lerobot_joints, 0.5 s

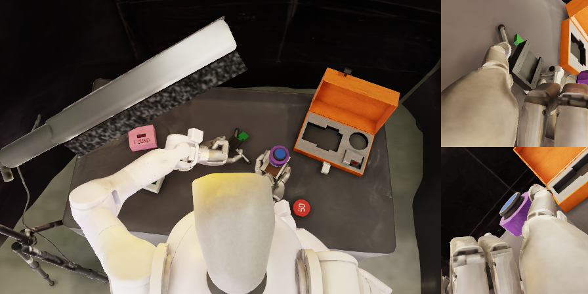R joints -2 -36 42 103 74 35 -7, 374 -148 126, 82 -42 39, -46 -89 0, 85, tips -51 -56 200, -49 -155 197, -18 -80 97, 2 -80 89, 20 -86 80. L joints 56 -41 8 83 121 -40 -17, 463 8 82, 77 -57 -30, -60 -80 -2, 64, tips -48 67 199, -46 145 199, -16 78 99, 5 79 94, 23 83 83. Camera 9 25 1272, 34 2 -94, 3 -100 -1
{"right_j1.pos": -2.4, "right_j2.pos": -35.7, "right_j3.pos": 41.7, "right_j4.pos": 102.6, "right_j5.pos": 74.0, "right_j6.pos": 34.7, "right_j7.pos": -7.2, "right_grip.pos": 89, "right_thumb_x.pos": -50.8, "right_thumb_y.pos": -55.6, "right_thumb_z.pos": 199.6, "right_index_x.pos": -48.7, "right_index_y.pos": -155.3, "right_index_z.pos": 196.6, "right_middle_x.pos": -17.7, "right_middle_y.pos": -79.6, "right_middle_z.pos": 96.9, "right_ring_x.pos": 1.6, "right_ring_y.pos": -80.1, "right_ring_z.pos": 88.8, "right_little_x.pos": 20.3, "right_little_y.pos": -86.0, "right_little_z.pos": 79.8, "left_j1.pos": 55.8, "left_j2.pos": -41.2, "left_j3.pos": 8.3, "left_j4.pos": 83.2, "left_j5.pos": 121.3, "left_j6.pos": -39.6, "left_j7.pos": -17.0, "left_grip.pos": 67, "left_thumb_x.pos": -48.1, "left_thumb_y.pos": 67.3, "left_thumb_z.pos": 198.8, "left_index_x.pos": -46.3, "left_index_y.pos": 145.5, "left_index_z.pos": 199.1, "left_middle_x.pos": -16.4, "left_middle_y.pos": 77.9, "left_middle_z.pos": 99.0, "left_ring_x.pos": 4.7, "left_ring_y.pos": 79.4, "left_ring_z.pos": 94.1, "left_little_x.pos": 22.5, "left_little_y.pos": 83.5, "left_little_z.pos": 83.2}

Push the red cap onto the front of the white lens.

{"right_j1.pos": -3.9, "right_j2.pos": -57.8, "right_j3.pos": 41.1, "right_j4.pos": 107.4, "right_j5.pos": 61.4, "right_j6.pos": 36.1, "right_j7.pos": -28.5, "right_grip.pos": 92, "right_thumb_x.pos": -50.8, "right_thumb_y.pos": -55.6, "right_thumb_z.pos": 199.6, "right_index_x.pos": -48.6, "right_index_y.pos": -154.9, "right_index_z.pos": 196.7, "right_middle_x.pos": -17.7, "right_middle_y.pos": -79.6, "right_middle_z.pos": 96.9, "right_ring_x.pos": 1.6, "right_ring_y.pos": -80.1, "right_ring_z.pos": 88.8, "right_little_x.pos": 20.3, "right_little_y.pos": -86.0, "right_little_z.pos": 79.8, "left_j1.pos": 56.0, "left_j2.pos": -38.9, "left_j3.pos": 8.2, "left_j4.pos": 80.4, "left_j5.pos": 120.8, "left_j6.pos": -39.8, "left_j7.pos": -17.8, "left_grip.pos": 34, "left_thumb_x.pos": -43.0, "left_thumb_y.pos": 77.1, "left_thumb_z.pos": 197.7, "left_index_x.pos": -40.8, "left_index_y.pos": 131.3, "left_index_z.pos": 198.8, "left_middle_x.pos": -16.3, "left_middle_y.pos": 77.8, "left_middle_z.pos": 99.1, "left_ring_x.pos": 4.6, "left_ring_y.pos": 79.4, "left_ring_z.pos": 94.0, "left_little_x.pos": 22.5, "left_little_y.pos": 83.5, "left_little_z.pos": 83.2}
